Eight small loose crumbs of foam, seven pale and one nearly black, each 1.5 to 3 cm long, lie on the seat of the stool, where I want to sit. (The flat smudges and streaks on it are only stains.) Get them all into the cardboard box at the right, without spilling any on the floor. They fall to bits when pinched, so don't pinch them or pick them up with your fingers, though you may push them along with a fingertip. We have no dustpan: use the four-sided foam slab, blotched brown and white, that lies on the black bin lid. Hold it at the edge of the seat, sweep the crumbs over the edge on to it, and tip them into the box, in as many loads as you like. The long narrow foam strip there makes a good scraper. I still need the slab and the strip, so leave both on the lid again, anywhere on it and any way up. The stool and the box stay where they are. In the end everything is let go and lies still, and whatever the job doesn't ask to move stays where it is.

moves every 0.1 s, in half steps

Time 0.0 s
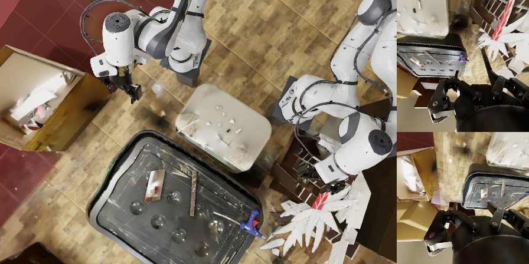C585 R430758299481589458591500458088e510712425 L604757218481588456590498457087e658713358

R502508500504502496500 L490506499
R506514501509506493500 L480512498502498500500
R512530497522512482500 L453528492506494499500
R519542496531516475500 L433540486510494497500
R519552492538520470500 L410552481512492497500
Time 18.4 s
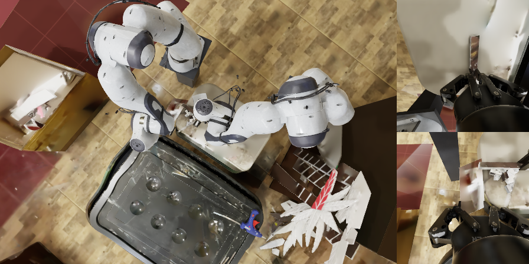C585 R461864294526587542584500446066e443707332 L507858295499600501445500416015e581706280

L494498483
L499496494
L502496498
L502496496
L502496496
L502496496
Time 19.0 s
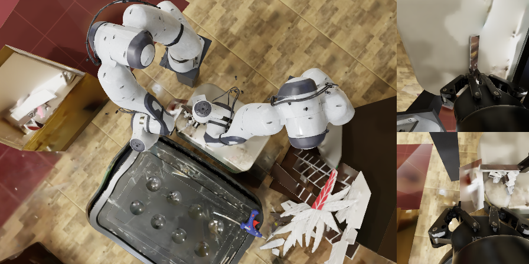C585 R461864294526587542584500446066e443707332 L506858294499600501445501417015e581706279

L500496496
hold
hold
hold
R496500496 L505490507
R493500493 L511480513
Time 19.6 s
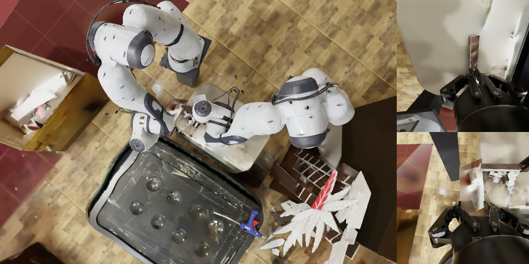C585 R461863293526587542584500446066e443707332 L507857294499600501445500417015e582705280

R495500493 L512464518500498500490
L513454514500494500490
L509468507500478500490
L509488505500464500490
L507502505500448500490
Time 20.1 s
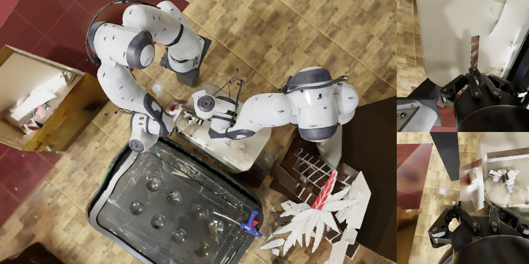C585 R461863293526587542584500446066e442708332 L509850297499600500464500407015e588700285

L508502503500436500490
L508498503500434500490
L507500505500434500490
L508502503500434500490
L510500503498434500490
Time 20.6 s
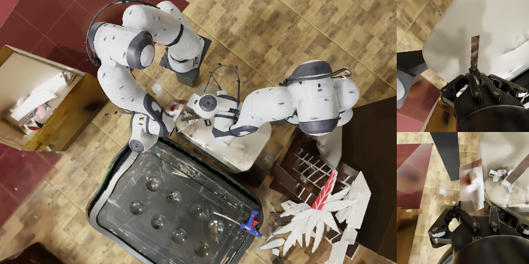C585 R461864293526587542584500446066e442708332 L512850298500600500527500404015e588698289

L510498503498434502490
L508500503500434502490
L508502503500436500490
L508502501500440500490
L505504505498454500490
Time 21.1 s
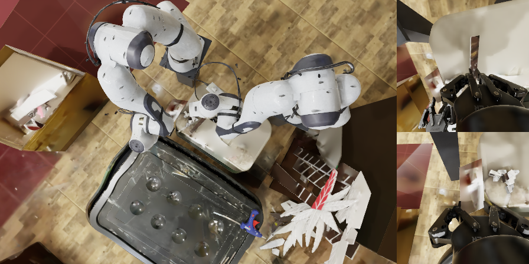C585 R461864293526587542584500446066e442708332 L514850298500600499577500436015e588698293

L506512503500468500490
L502528500500484500490
L498542500
L487538509
L474526513
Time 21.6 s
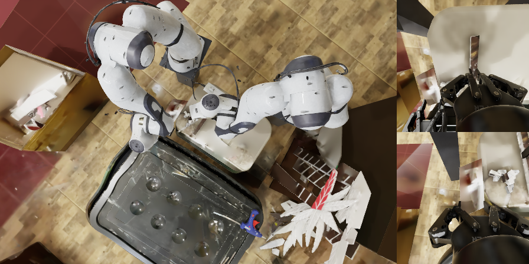C585 R461864293526587542584500446066e442708332 L513857299500600500583500444015e583701294

L461510522
L454504529
L448502532
L448502532
L454504529
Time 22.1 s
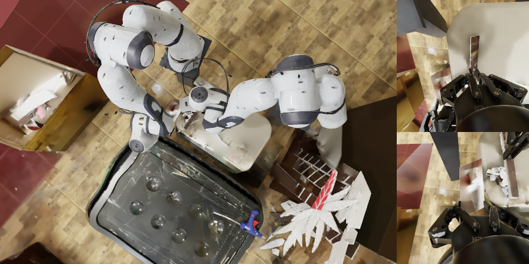C585 R461864293526587542584500446066e442708332 L501857307500600499583500444015e577705296

L461504526
L467504520
L472502517
L474502517
L472502519
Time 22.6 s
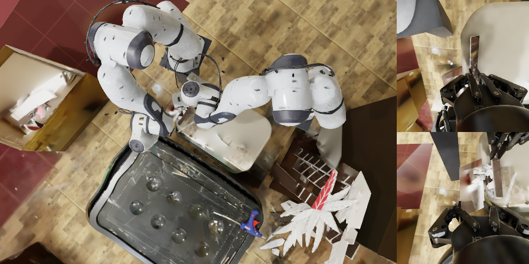C585 R461864293526587542584500446066e442708332 L493857312500600499583500444015e573709297

L472504519
L472504519
L476502515
L478502514
L487502509
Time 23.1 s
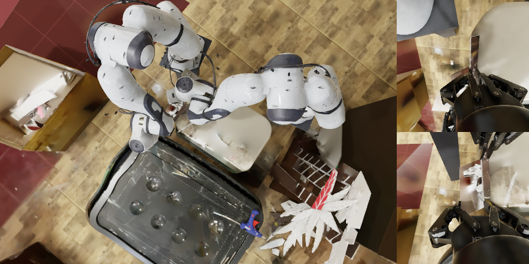C585 R461864293526587542584500446066e442708332 L487857316500600499583500444015e570711299

L496504504
hold
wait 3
L509494493
L518486486
L544464471
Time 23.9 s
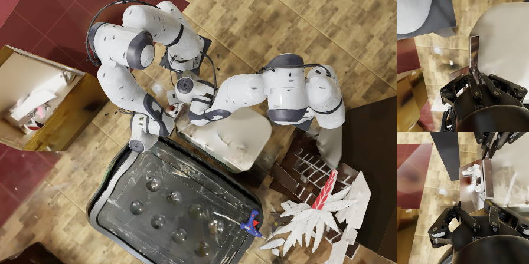C585 R461864293526587542584500446066e443708332 L490856314500600499583499444015e573709298

L563448459
R496488504 L577426447
R491478507 L575414440
R482464514 L566416431
R478458520 L557424422
